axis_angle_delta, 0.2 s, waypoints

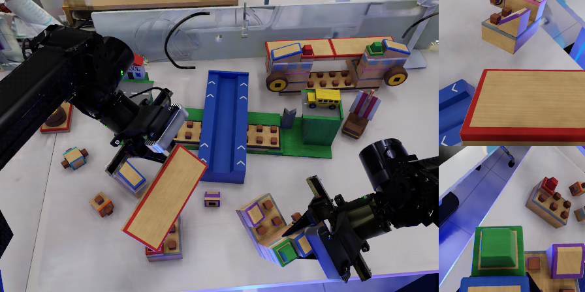R 198 -131 140, -11 78 -62, 76 47 45, 31. L 333 62 178, -26 -67 -69, -86 49 -15, 13. Camera -2 0 710, 56 -2 -83, -2 -100 1

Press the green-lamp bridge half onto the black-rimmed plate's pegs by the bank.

right position: -0.8 3.6 1.0; rotation: 0.17 -0.61 0.78 15.0; gripper: 0.0
left position: -2.5 -3.0 1.9; rotation: 0.12 0.22 -0.97 4.6; gripper: 0.0
